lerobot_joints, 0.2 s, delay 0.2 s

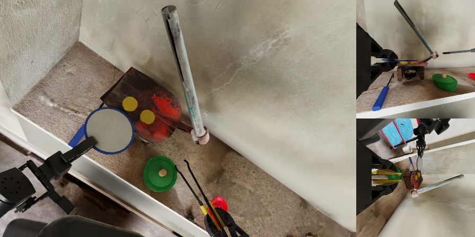R joints 111 -60 -51 -113 -53 -46 31, 229 -383 217, 68 65 -34, 69 -73 0, 32. L joints -69 46 -132 -141 -8 70 47, 354 31 168, 82 -56 -13, -11 8 -99, 5. Camera 144 53 1004, 40 -29 -87, 19 -90 39
{"right_j1.pos": 111.2, "right_j2.pos": -59.6, "right_j3.pos": -51.1, "right_j4.pos": -112.8, "right_j5.pos": -52.9, "right_j6.pos": -45.5, "right_j7.pos": 30.9, "right_grip.pos": 34, "left_j1.pos": -69.1, "left_j2.pos": 46.0, "left_j3.pos": -132.2, "left_j4.pos": -140.7, "left_j5.pos": -8.2, "left_j6.pos": 69.7, "left_j7.pos": 47.4, "left_grip.pos": 5}

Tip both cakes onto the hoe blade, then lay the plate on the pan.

{"right_j1.pos": 111.2, "right_j2.pos": -59.6, "right_j3.pos": -51.1, "right_j4.pos": -112.8, "right_j5.pos": -52.9, "right_j6.pos": -45.5, "right_j7.pos": 30.9, "right_grip.pos": 30, "left_j1.pos": -63.9, "left_j2.pos": 53.5, "left_j3.pos": -135.3, "left_j4.pos": -138.7, "left_j5.pos": -13.2, "left_j6.pos": 66.0, "left_j7.pos": 58.5, "left_grip.pos": 0}
